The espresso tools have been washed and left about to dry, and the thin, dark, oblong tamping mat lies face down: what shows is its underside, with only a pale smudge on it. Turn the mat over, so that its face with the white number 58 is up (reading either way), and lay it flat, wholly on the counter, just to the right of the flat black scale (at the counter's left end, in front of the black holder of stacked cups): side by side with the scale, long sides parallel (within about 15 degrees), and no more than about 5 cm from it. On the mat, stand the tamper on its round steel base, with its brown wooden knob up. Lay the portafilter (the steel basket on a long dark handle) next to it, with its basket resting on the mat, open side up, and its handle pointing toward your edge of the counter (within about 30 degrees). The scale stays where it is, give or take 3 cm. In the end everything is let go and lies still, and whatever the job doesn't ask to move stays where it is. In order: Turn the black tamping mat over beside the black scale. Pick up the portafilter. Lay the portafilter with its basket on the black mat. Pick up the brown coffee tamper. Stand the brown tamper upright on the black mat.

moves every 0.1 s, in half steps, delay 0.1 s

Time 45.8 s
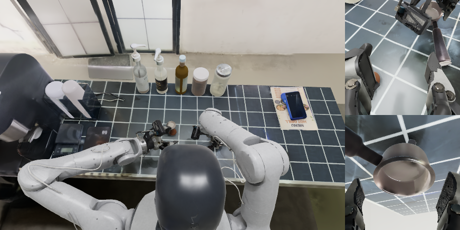C562 R557748350528596500530492595092e561637288 L498724343588529539540500409059e381674285

R513446524506514527500 L504500499
R530450530509520537500 L522502497500498500500
R537454533508522543500e608502477 L538506495498496500500
R545456536510526543500e612510476 L565510485496496501500
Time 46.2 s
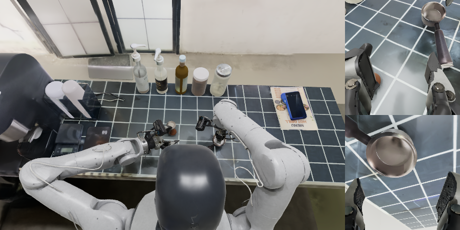C562 R560738354507600501540496592092e572635283 L500725344587529541542500409059e383673287

R544458540512528543500 L579512485496496503500
R546460542515530538500 L592514477496498503500
R551462545517532532500 L594516479496496501500
R546468538515530522500 L594518479496496501500
